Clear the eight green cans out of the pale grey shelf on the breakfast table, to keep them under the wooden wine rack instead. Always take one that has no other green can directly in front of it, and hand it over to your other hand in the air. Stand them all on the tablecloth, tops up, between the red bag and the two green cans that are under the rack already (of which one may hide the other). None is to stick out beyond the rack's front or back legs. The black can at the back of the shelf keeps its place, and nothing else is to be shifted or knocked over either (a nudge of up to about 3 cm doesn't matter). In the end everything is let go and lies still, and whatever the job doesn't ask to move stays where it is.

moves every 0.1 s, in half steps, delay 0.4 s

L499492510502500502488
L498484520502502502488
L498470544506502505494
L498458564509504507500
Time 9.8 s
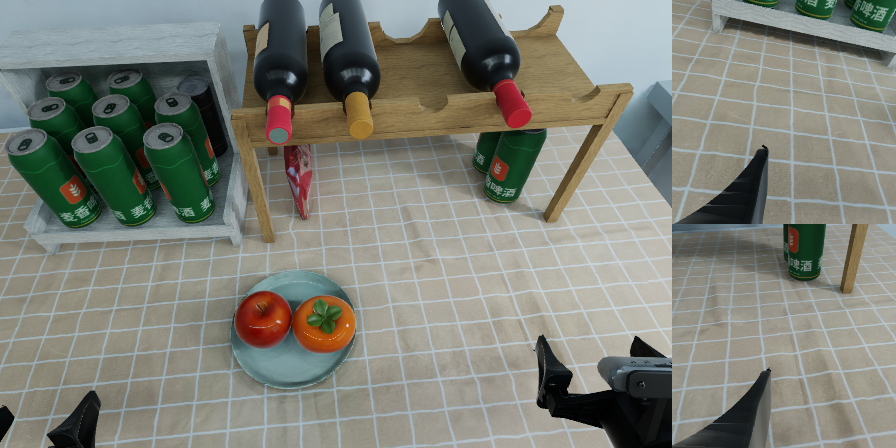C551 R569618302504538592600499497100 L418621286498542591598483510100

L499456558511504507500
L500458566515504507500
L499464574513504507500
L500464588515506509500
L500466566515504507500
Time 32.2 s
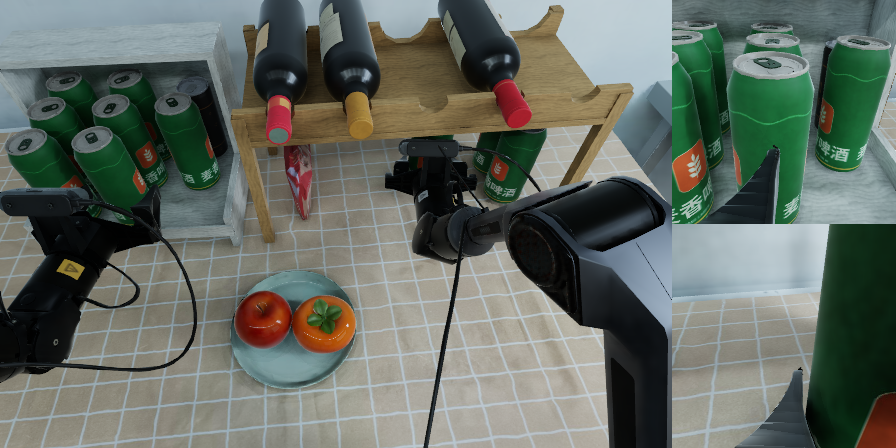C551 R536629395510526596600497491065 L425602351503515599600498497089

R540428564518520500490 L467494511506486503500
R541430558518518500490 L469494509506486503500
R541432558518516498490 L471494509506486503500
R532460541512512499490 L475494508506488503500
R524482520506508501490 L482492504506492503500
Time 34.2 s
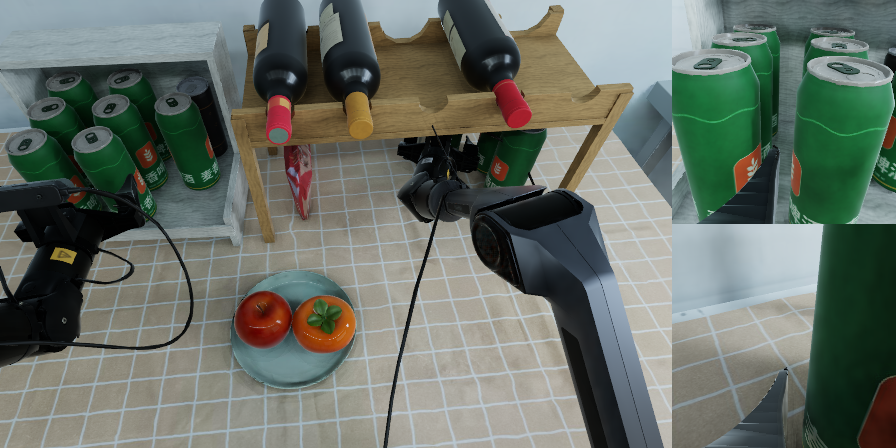C551 R548638415533527590594498466081 L415603355488513598599498512089

R500494502
R500494502
R500494502
R500496502
R500496500
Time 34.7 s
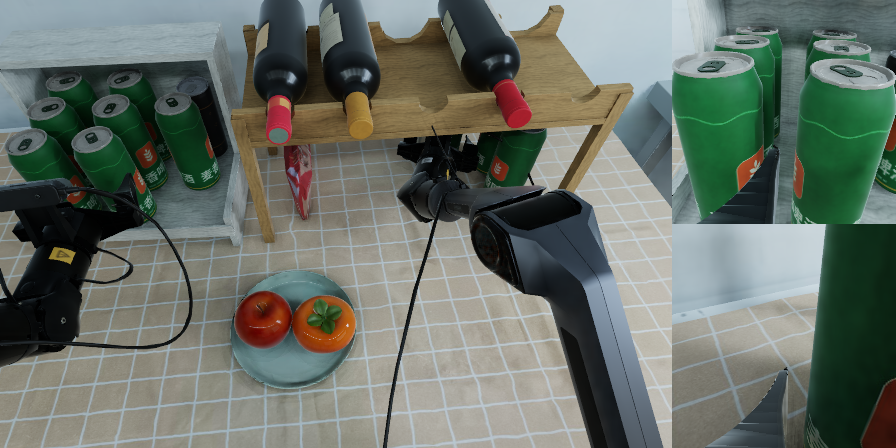C551 R548638416533527590594498466081 L414603355487512598599498513089

R500496500
R500496500
R500496500
R498496500
R495492489 L499504510
R490486479 L498506520
R482480452 L496510542
R474474433 L494508560
R475476441 L495504552
R469478441502490498500 L496502546
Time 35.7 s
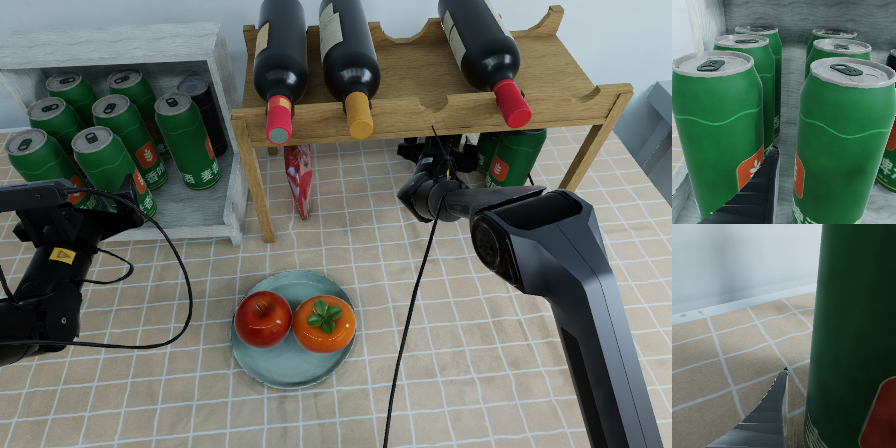C551 R548638415533527590594499466081 L414604355488513598599499513089

R462478436502484498500 L496504544
R455478427502480498500 L496506546
R467480449504484498500 L497506534
R459482450504478498500 L498504524
R453482445504472498500 L498502520
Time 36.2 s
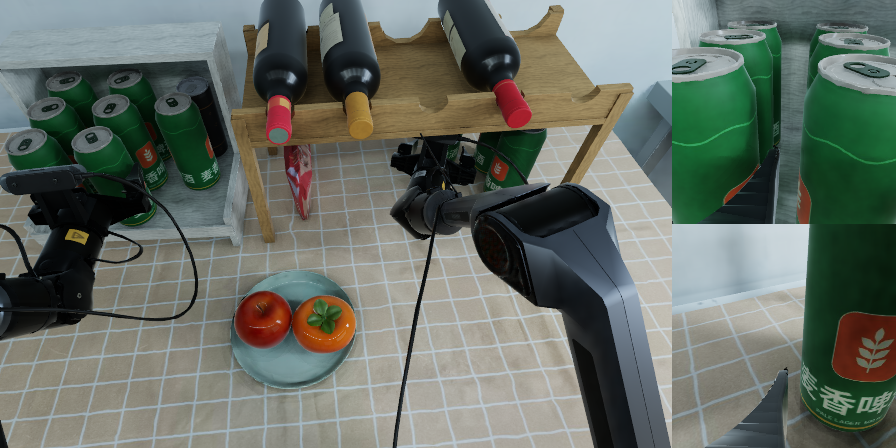C551 R544634403531528591595498468081 L413606365487512598599500513089

R451484443504470498500 L498500520
R451482449504470500500 L501500514498500498462
R454482457504472500500 L501498508498500498462
R461484462502476500500 L501498506498500498476
R469486469502480498500 L502498504498500498486
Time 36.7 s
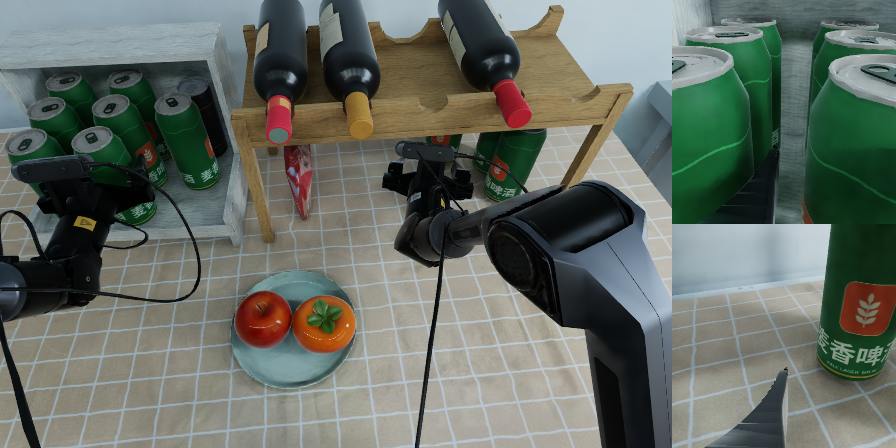C551 R536632391518527594598498481081 L412608370487512598599500513089

R474488473502482498500 L502498504498500498486
R482490480502488498500 L502498504498500498486
R483492484502490500500 L502498504
R483490484502490500500 L502498504
R484490482502490500500
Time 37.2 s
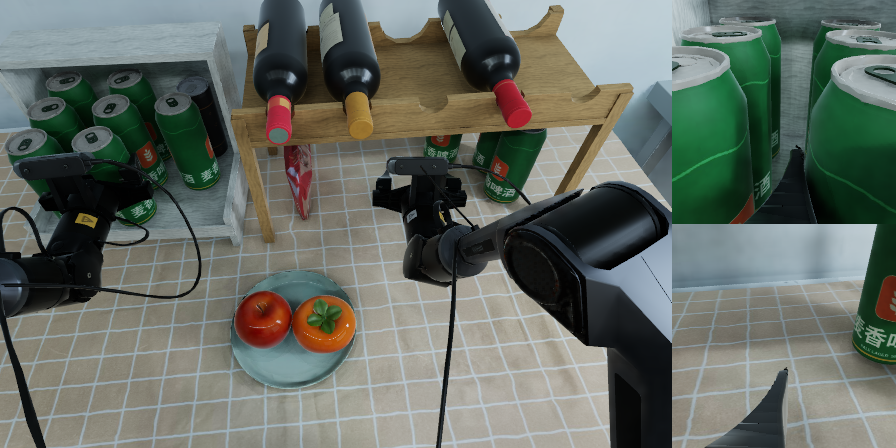C551 R529630384503527596600499497081 L412608371487512598599500513065

R484490482502488498500
R484490482502490498500
R489492487502492498500
R493494491
R496496496
